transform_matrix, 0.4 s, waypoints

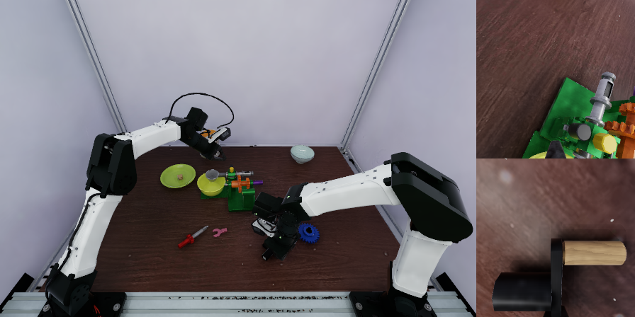R 141 -123 20, -6 8 -99, 70 -70 -10, 6. L 477 58 137, 16 -69 -71, -82 -49 29, 0. Camera -171 6 665, 77 -1 -63, 0 -100 1
right matrix: 0.706 0.705 -0.063 0.141 0.708 -0.702 0.078 -0.123 0.011 -0.099 -0.995 0.020; gripper: 0.006
left matrix: 0.544 -0.824 0.158 0.477 -0.540 -0.489 -0.685 0.058 0.642 0.287 -0.711 0.137; gripper: 0.000

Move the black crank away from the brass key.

right matrix: 0.705 0.706 -0.062 0.141 0.709 -0.701 0.078 -0.123 0.012 -0.099 -0.995 0.020; gripper: 0.018
left matrix: 0.544 -0.825 0.156 0.475 -0.541 -0.487 -0.686 0.056 0.642 0.289 -0.710 0.137
